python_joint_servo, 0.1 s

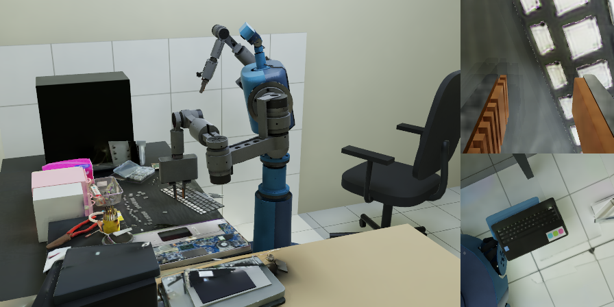R joints -123 8 115 -79 112 25, 324 -487 259, 36 7 -93, -6 -99 -9, 68. L joints -7 52 -106 -86 89 5, 381 271 31, 0 0 -100, -95 -30 0, 23. Base. Camera 209 1979 819, -1 -94 -34, -100 1 0
right.servo_j([-2.139, 0.148, 2.010, -1.372, 1.960, 0.435])
right.gripper.move(0.068)
left.servo_j([-0.127, 0.904, -1.848, -1.506, 1.546, 0.081])
left.gripper.move(0.023)
base.move(0.000, 0.000, 0.000)

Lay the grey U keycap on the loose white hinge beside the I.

left.servo_j([-0.128, 0.881, -1.836, -1.508, 1.544, 0.175])
left.gripper.move(0.022)
